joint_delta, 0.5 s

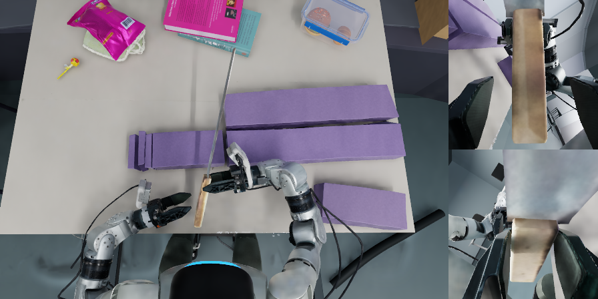R joints -45 -31 16 7 68 69 56, 235 20 147, -21 98 -2, 54 9 -84, 31. L joints 8 42 8 -25 -86 49 -43, 190 68 128, 35 -93 11, -54 -10 84, 61. Camera 151 7 854, 24 -4 -97, 2 -100 4

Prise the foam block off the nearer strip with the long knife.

R500500500500500500500469 L447452446511489501560501
